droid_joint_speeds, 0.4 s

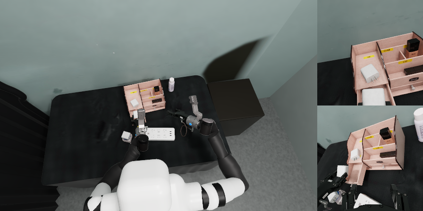R joints 6 44 -5 -114 91 47 -17, 482 -148 218, 64 60 -48, 31 -77 -55, 68. L joints -17 9 45 -107 -44 44 69, 503 84 147, 86 15 -48, 7 -98 -19, 47. Camera 24 -38 1240, 45 -2 -89, -9 -100 -2

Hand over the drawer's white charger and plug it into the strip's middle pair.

[0.00, 0.01, -0.01, 0.00, 0.01, -0.01, 0.00, 0.08, 0.01, 0.27, 0.37, 0.02, 0.58, -0.23, -0.16, 0.97]
